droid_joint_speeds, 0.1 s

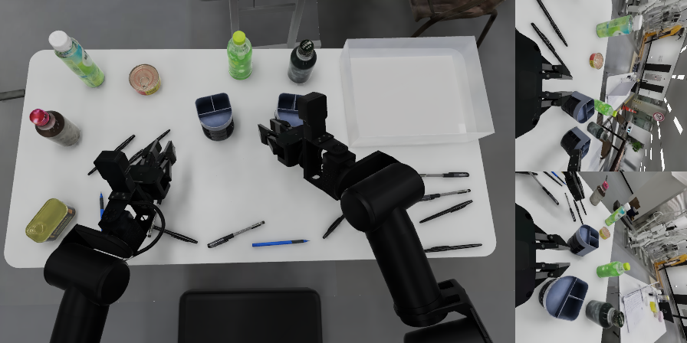R joints -21 -15 23 -92 -37 54 2, 563 -50 122, 60 52 -60, 46 -85 -27, 27. L joints 4 20 -10 -106 37 32 11, 525 187 114, 87 -23 -45, -14 -96 23, 26. Camera 302 6 847, 22 -4 -98, -4 -100 3

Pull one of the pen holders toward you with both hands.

[-0.34, 0.13, 0.11, 0.38, 0.00, 0.12, 0.10, 0.75, -0.29, -0.08, -0.07, 0.09, 0.09, 0.28, 0.09, 0.76]
